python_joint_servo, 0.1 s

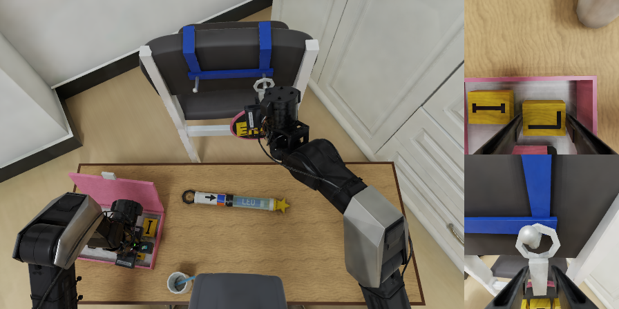R joints 36 129 -135 17 -28 1, 578 -56 657, 87 13 -48, 15 -99 1, 32. L joints -8 123 -43 -7 3 90, 279 298 319, 0 1 -100, -99 12 0, 54. Camera 160 -1 1276, 41 3 -91, 2 -100 -2
right.servo_j([0.627, 2.248, -2.352, 0.288, -0.495, 0.023])
right.gripper.move(0.032)
left.servo_j([-0.145, 2.144, -0.758, -0.130, 0.048, 1.572])
left.gripper.move(0.054)

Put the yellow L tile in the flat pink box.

right.gripper.move(0.060)
left.gripper.move(0.066)
